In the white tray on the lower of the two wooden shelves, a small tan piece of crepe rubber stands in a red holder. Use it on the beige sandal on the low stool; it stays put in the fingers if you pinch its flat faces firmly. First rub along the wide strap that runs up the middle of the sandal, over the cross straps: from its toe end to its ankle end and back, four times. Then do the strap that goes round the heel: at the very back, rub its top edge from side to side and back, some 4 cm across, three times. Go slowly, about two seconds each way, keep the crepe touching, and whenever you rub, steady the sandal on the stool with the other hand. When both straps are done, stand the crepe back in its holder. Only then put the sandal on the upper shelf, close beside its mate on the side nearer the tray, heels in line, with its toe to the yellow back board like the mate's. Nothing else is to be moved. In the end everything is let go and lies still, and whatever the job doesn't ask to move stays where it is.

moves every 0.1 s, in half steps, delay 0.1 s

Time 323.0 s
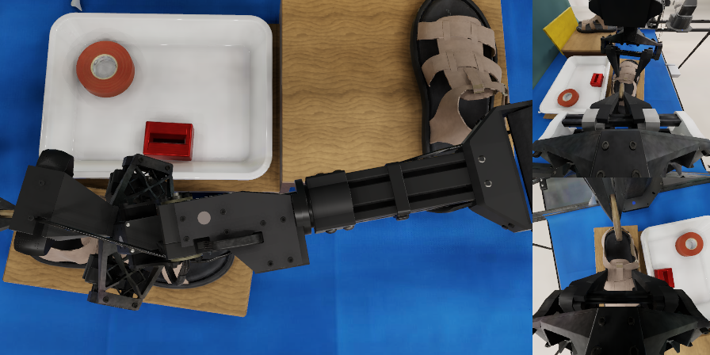C578 R459666267452587509520501598049 L439653271587550503504500400003

R512528492500500492490 L511510524
R512528490500500492490 L512510521
R512528490500500492490 L512510519
R512528490500500492490 L511510516
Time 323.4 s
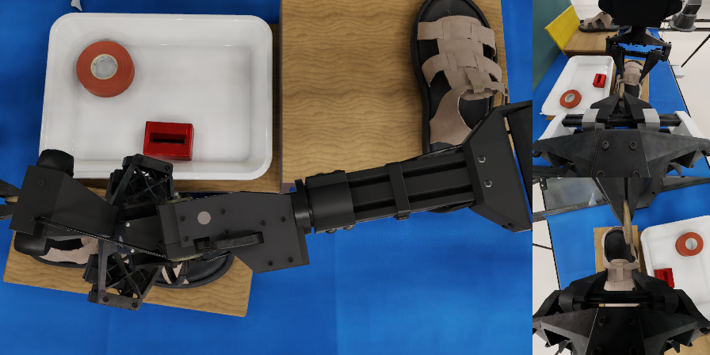C578 R459666267452587509520501598049 L441654274586550504504500400003

R512526490500500492490 L507508510
R512528490500500492490 L505506509
R512526490500500492490 L499506504
R512528490500500492490 L496506499
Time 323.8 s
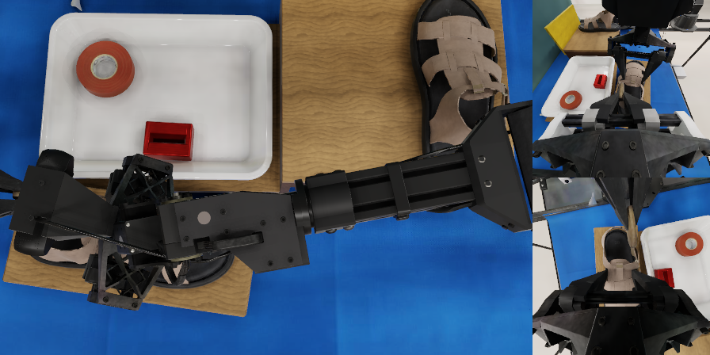C578 R459666267452587509520501598049 L442654275586551504504500400003

R512528492500500492490 L490506493
R512528490500500492490 L485506486
R512528492500500492490 L483504478
R512528490500500492490 L481504470
